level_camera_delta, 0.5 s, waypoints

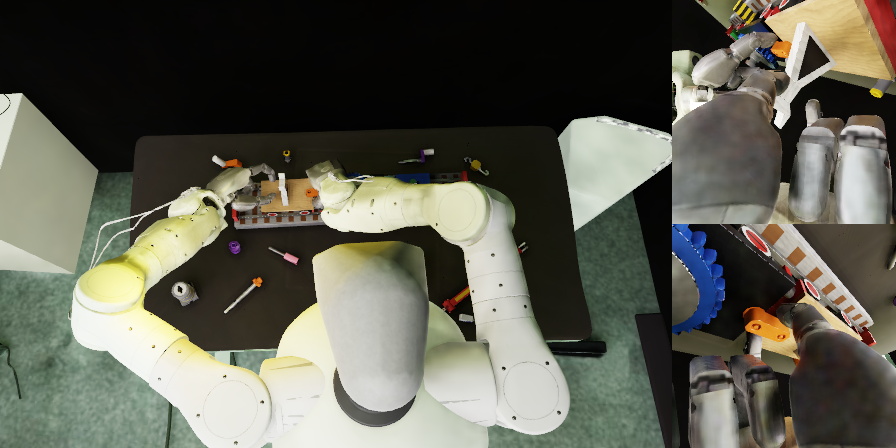R -68 1218 498, -18 98 3, 3 4 -100, 28, tips -32 -78 199, -28 -110 198, -15 -76 99, 4 -80 92, 22 -87 79. L -176 1171 492, 76 65 6, -8 -1 100, 30, tips -35 85 195, -33 123 194, -12 79 97, 5 80 91, 24 86 80. Camera 1301, -1 95 32, 100 1 0

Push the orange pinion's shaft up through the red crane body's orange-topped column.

R505471500500500500503m500500500r500500500 L500500500500500500502t500500500i500499500m500500500
